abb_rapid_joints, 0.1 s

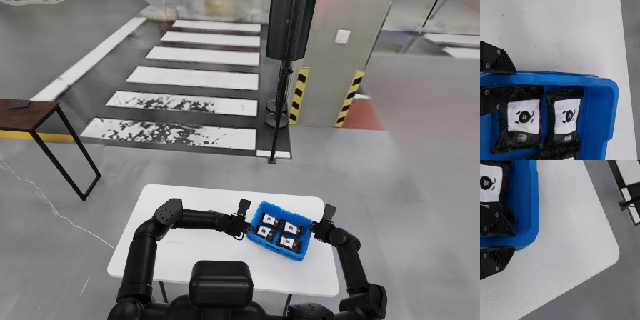R joints -32 -52 25 -78 -98 50 -38, 563 -418 115, 52 -2 -85, -32 -93 -17, 17. L joints 89 168 60 -81 138 9 35, 530 -79 115, 42 -30 -86, -32 -93 17, 18. Camera -104 -53 1293, 69 4 -72, 8 -100 3
T_ROB_R: MoveAbsJ [-32.4,-51.8,24.6,-78.0,-97.6,49.9,-38.3], vmax, fine, tool0;
T_ROB_R: g_MoveTo 16.8;
T_ROB_L: MoveAbsJ [89.3,167.7,59.9,-81.2,138.4,9.0,35.1], vmax, fine, tool0;
T_ROB_L: g_MoveTo 17.6;

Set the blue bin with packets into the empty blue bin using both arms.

T_ROB_R: MoveAbsJ [-32.2,-51.4,25.0,-77.4,-96.7,49.4,-37.4], vmax, fine, tool0;
T_ROB_R: g_MoveTo 0.0;
T_ROB_L: MoveAbsJ [90.3,168.2,59.5,-80.2,137.8,8.7,34.5], vmax, fine, tool0;
T_ROB_L: g_MoveTo 0.0;
